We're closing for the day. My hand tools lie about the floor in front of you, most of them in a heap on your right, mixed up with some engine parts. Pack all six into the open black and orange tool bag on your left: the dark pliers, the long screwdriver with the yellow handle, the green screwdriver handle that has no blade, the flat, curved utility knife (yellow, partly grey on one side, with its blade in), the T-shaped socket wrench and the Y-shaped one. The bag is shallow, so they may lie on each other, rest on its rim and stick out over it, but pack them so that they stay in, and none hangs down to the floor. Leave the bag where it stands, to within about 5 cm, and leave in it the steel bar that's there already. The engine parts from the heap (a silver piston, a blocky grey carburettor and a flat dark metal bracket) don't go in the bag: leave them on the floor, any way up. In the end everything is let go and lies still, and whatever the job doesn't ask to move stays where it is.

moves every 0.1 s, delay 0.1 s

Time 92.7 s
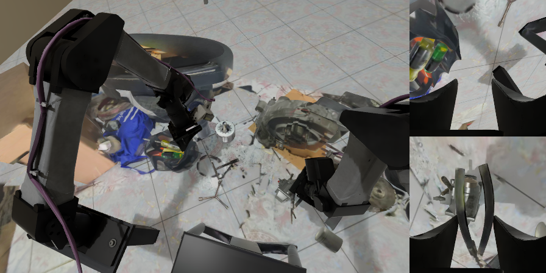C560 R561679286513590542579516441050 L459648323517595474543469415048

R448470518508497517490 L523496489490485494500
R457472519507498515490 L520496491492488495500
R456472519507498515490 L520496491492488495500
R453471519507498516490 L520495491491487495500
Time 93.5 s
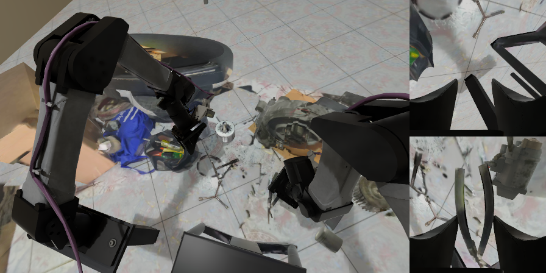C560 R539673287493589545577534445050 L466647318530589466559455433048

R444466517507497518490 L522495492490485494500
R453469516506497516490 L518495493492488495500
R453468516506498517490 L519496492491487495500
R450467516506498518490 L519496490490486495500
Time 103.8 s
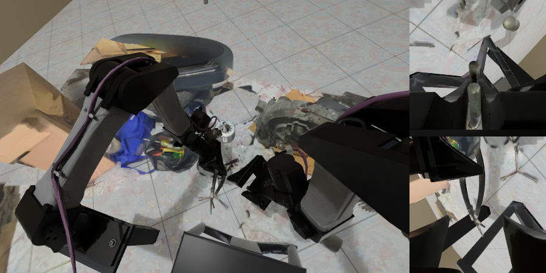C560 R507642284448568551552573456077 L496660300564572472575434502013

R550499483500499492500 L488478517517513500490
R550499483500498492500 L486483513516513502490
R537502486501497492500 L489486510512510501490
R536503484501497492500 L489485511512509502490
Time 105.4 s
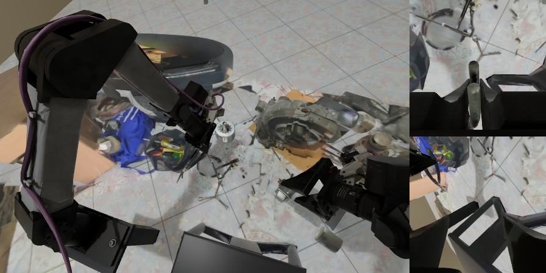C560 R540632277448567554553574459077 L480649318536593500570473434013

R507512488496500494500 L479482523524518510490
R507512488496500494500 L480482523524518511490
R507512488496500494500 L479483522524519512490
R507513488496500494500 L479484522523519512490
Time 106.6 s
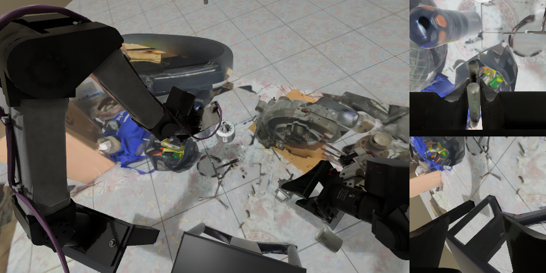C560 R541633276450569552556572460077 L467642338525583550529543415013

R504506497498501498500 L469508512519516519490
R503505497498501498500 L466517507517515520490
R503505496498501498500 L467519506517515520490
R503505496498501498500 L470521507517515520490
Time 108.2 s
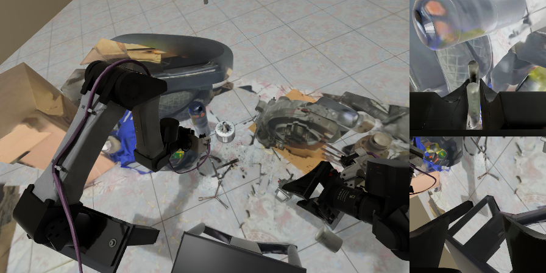C560 R541634275450570552557571459077 L455656348527561575488579440013

R502505496 L497498503
R502505496 L496498503
R502505496 L496498502
R502505496 L496498502
R502505496 L496498502
R502505496 L496498502
R502505496 L496498502
R502505496 L496498502
R502504496 L497499501
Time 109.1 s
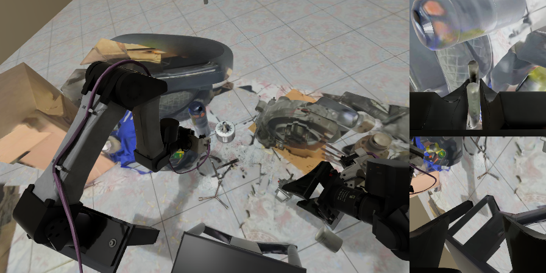C560 R541634275450570552557571459077 L454656348527561575488579440013

R502504497 L499499501
R501503498
R501503498
R501503498
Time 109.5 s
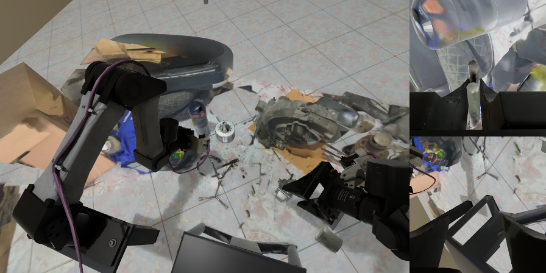C560 R541634275451570552557571458077 L454656348526561575486579440013

R501503498
R501503498
R501503498
R501503497
R501503497
R500503498
R500502498
R500502498
R500502498 L500511500498501500490
R500502499 L500523499496501501490
R500502499 L499536498493501501490
R500502498 L497546493491502502490
R500502498 L496542493492502501490
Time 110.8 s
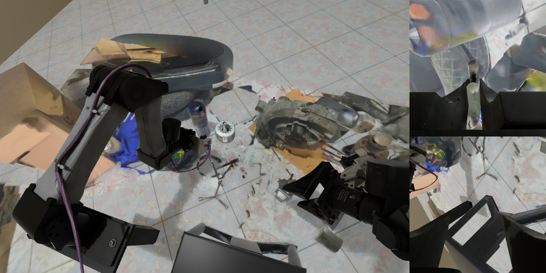C560 R542634275451570552557570458077 L454663349526564572485577437013

R500502498 L498535494495501501490
R500502499 L499521496497501500490
R500502499 L500512496
R500502498 L499507495498501500515
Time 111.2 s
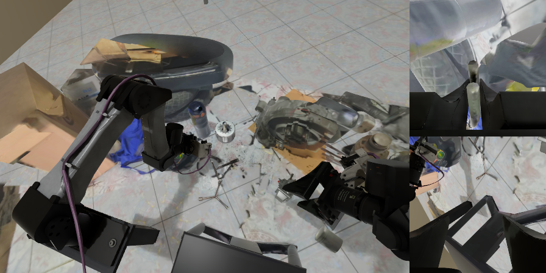C560 R542634275451570552557570458077 L454671349526568569484573434013

R500502498 L498507496499500500515
R500502498 L498507495499500500513
R500502498 L498507495
R500502498 L498507495
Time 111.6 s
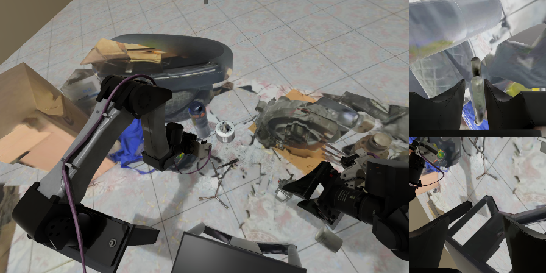C560 R542634275451570552557570458077 L454671349527568569483573434027

R500502499 L498507495
R500502499 L494499486
R500502498 L491490478
R500502498 L488478470496499500500
R500502498 L488468469494498499500
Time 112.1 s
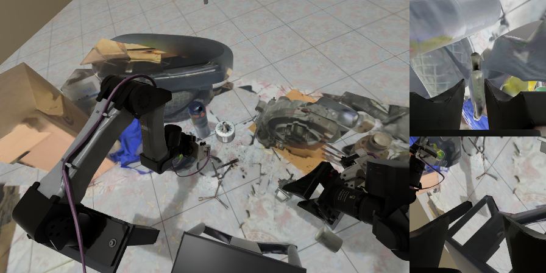C560 R542634275451570552557570458077 L452670344526569568483573433027

R500502498 L498450478492494494500
R500502498 L505443481488490490500
R500502498 L516454476485488488500
R500502498 L526470471484488487500
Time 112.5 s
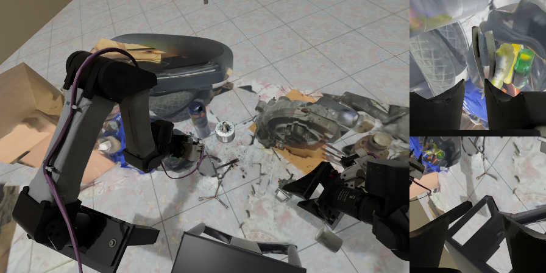C560 R542635275451571552557570458077 L449656336523576560486564424027

L524487470485490489500
L525503473484488489507
L529514477483486489507
L529514484486488489500
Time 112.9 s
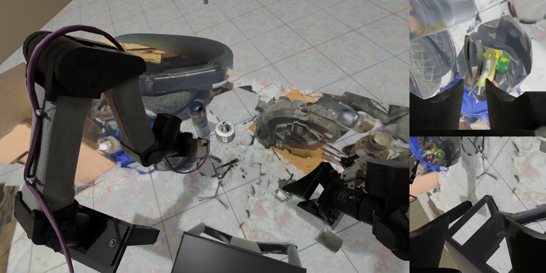C560 R542635275451571551557570458077 L456652328524584549497551414032

L533517490487488488500
L531525487484488490500
L531530484483489491500
L530535481482490491500
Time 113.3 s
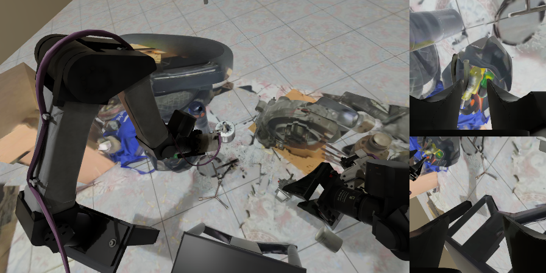C560 R542635274452571551557570457077 L466656327527587541510540409034

L530538481482489491500
L530538481482489492500
L531538480481490492500
L531538480481490492500
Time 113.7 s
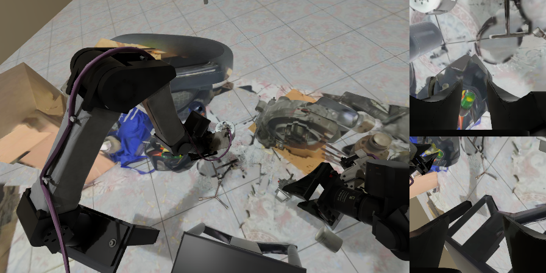C560 R542635274452571551557570457077 L475666325530591530520525405034

L531539481481490492500
L528541482483491493500
L524540483486493494500
L519536483488494496500
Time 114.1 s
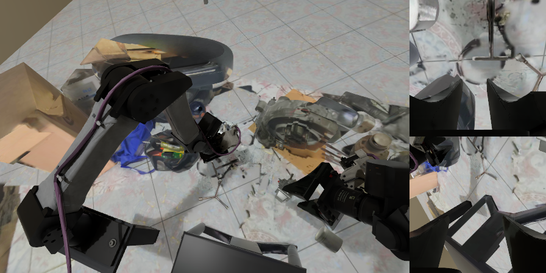C560 R542635274452571551557570457077 L485677324535592520529510405034

L514532483489495498500
L508522484492497499500
L505520486494498499500
L503520487495498500500
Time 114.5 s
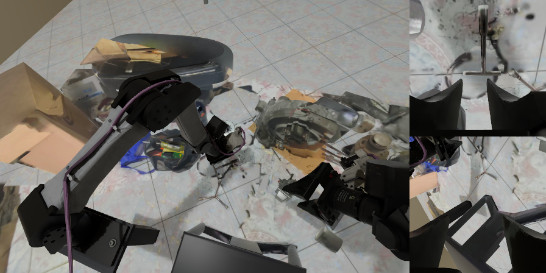C560 R542635274452571551557570457077 L490683324537592516533504406034

L503522487495499500500
L501522485495499501500
L501520485495499501500
L501519486495499501500
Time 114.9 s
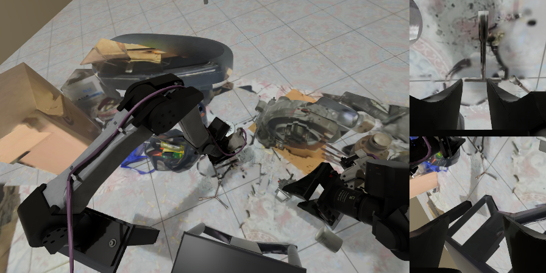C560 R542635274452571551557570457077 L492687324537591516533503406034

L501519487495499501500
L500519487495499501500
L498517485495499501500
L497514484495499501500
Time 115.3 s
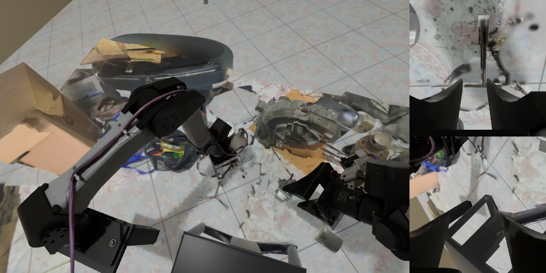C560 R542635274452571551557570457077 L493689325537591516533503406034

L497512484495499501500
L498511485496499501500
L498511485496499501500
L497511485496499501500
L497511486496499501500
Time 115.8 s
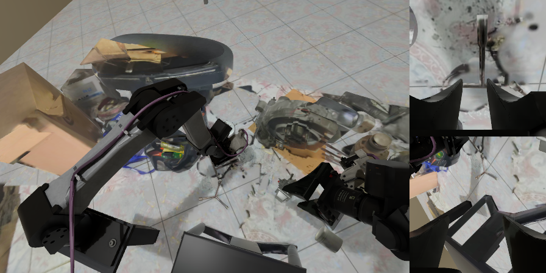C560 R542635274452571551557570457077 L493690324537591516533503406034

L496511486496499501500
L496511486496499501500
L496512486496499501500
L496511486496499501500
L496511486496499501500
L496512486496499501500
L496511486496499501500
L496511486496499501500
L496511486496499501500
L497511486496499501500
L496511486496499501500
L497510488496500501500
L498508490497500500500
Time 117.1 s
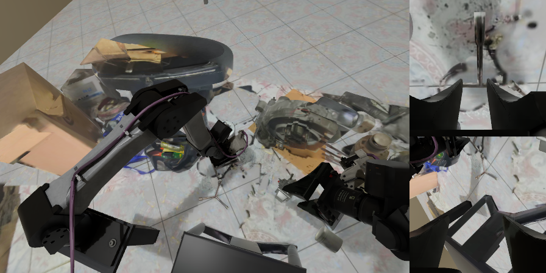C560 R542635274452571551557570457077 L493691323537592515534502406034

L499507491497500500500
L498507491497500500500
L498507491
L498507491
L498507491
L498507491
L498506493
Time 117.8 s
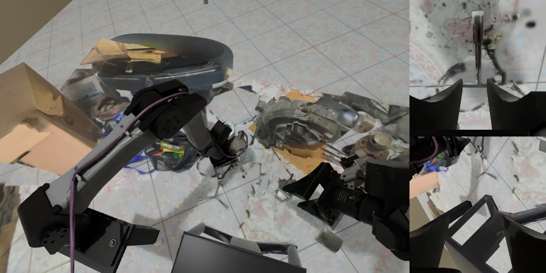C560 R542635274452571551557570457077 L493691322537592514534501406034

L500504495
L501501499
hold
hold
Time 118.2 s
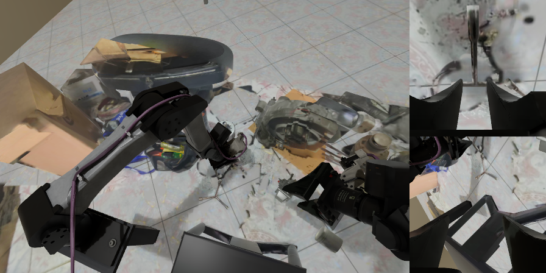C560 R542635274452571551557570457077 L492693321537592513534500406034

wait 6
L503508501
L507516502
L508521502
L506522500
